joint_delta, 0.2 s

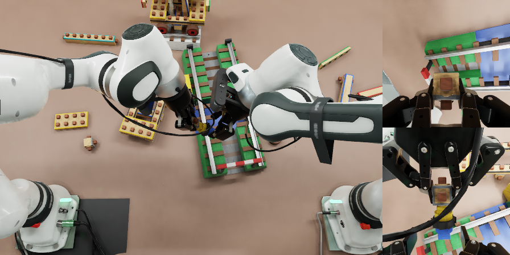R joints 50 -12 12 -144 44 148 -52, 209 -39 244, -13 48 -87, 97 -13 -22, 67. L joints -45 -2 -14 -131 -32 135 -123, 221 21 234, -24 -33 -91, 97 -13 -20, 32. Camera -93 19 1035, 35 1 -94, 0 -100 -1

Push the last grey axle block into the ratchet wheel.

R505544507515516535482501 L500500500500500500500468
